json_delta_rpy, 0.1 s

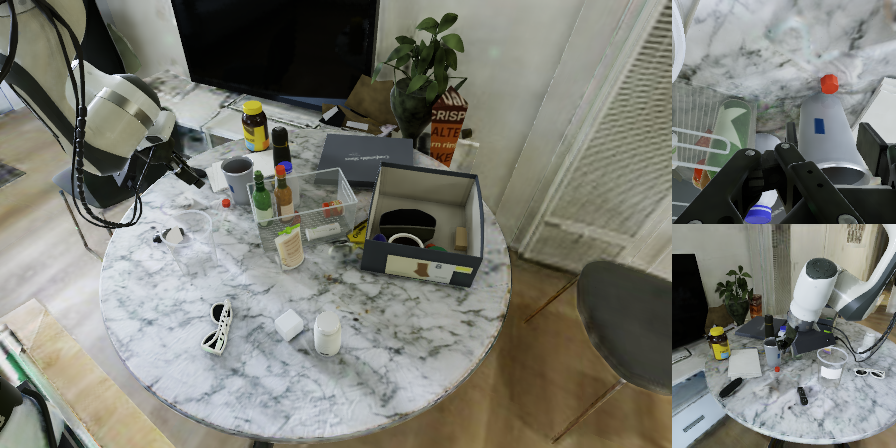R 535 267 146, 45 -12 -89, 28 96 1, 50. Camera 144 -467 731, 57 43 -70, 61 -79 2

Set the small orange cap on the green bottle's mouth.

{"arm": {"position": {"x": 4.2, "y": 1.7, "z": -8.6}, "rotation": {"roll": -0.1, "pitch": -0.1, "yaw": -0.1}}}
